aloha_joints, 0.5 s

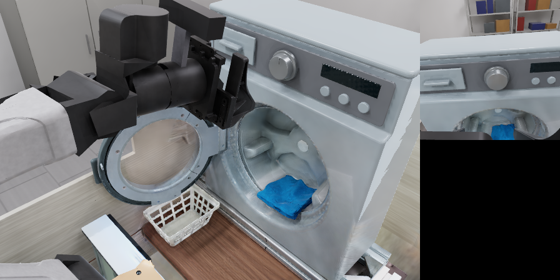R joints 7 48 47 -9 7 5, 320 21 398, 99 -1 -17, -2 -100 -7, 67. Camera -41 -324 688, 54 59 -60, 74 -67 0
[0.116, 0.833, 0.829, -0.165, 0.119, 0.091, 0.90]

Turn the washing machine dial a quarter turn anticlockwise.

[0.027, 1.016, 0.880, 0.107, 0.028, -0.002, 1.00]
